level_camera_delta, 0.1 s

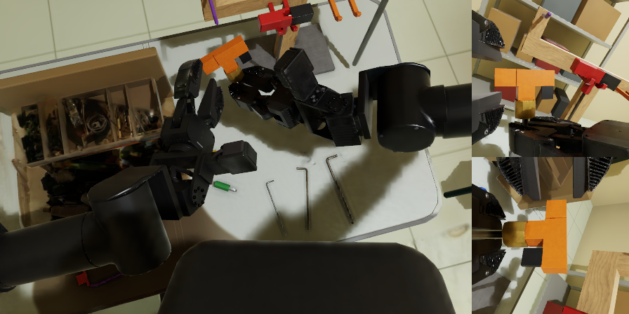R 9 676 319, -67 52 53, 61 -1 79, 12. L -56 607 301, 17 24 96, 43 85 -29, 41. Camera 780, 0 97 23, 100 0 0

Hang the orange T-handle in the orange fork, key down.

R510495495503501500488 L497500491496498498506
